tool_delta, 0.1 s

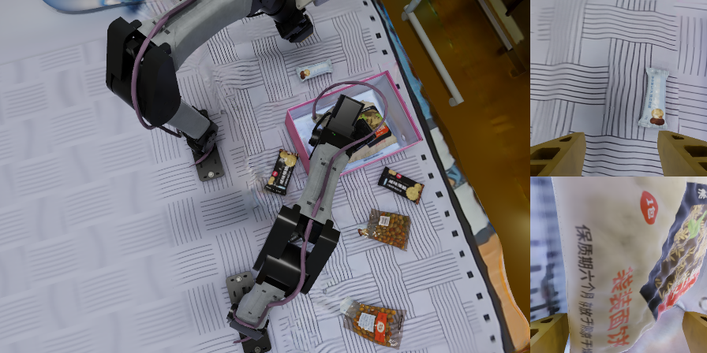R 238 771 213, 54 82 19, 69 -56 46, 74. L 83 623 468, 50 82 27, 42 5 -91, 46. Camera 804, 0 99 16, 100 0 0

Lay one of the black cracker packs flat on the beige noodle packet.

R501502499500500500501 L500500500500500500501
